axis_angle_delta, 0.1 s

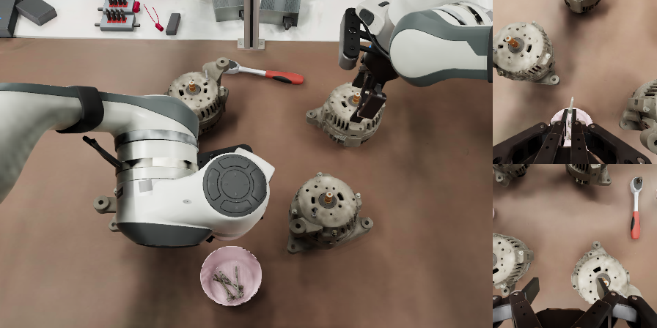R 595 -208 206, 4 22 -97, 99 -14 1, 88. L 342 51 161, 31 10 -95, 29 -96 0, 8. Camera 0 0 911, 53 1 -84, 2 -100 0

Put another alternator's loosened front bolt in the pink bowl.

right position: 5.7 -3.6 -1.2; rotation: -0.35 0.08 0.93 5.8; gripper: 8.8
left position: -4.4 -1.0 -2.5; rotation: 0.12 -0.75 -0.65 4.6; gripper: 0.0
